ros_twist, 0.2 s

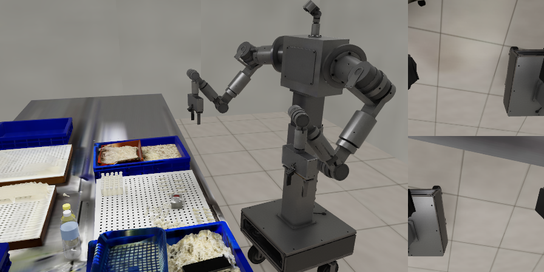R 475 -529 184, -1 0 -100, 0 -100 0, 96. L 467 526 194, -3 -2 -100, 0 -100 2, 96. Base. Head -35 48. Camera 1356 1577 907, -38 -86 -34, -91 41 0

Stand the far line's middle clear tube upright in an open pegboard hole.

right_twist: {linear: {x: 0.000, y: 0.000, z: 0.000}, angular: {x: 0.00, y: 0.00, z: 0.00}}
right_gripper: {position: 0.096}
left_twist: {linear: {x: 0.000, y: 0.000, z: 0.000}, angular: {x: 0.00, y: 0.00, z: 0.00}}
left_gripper: {position: 0.096}
cmd_vel: {linear: {x: 0.044, y: 0.022}, angular: {z: 0.06}}
head: {pan: 0.00, tilt: 0.00}
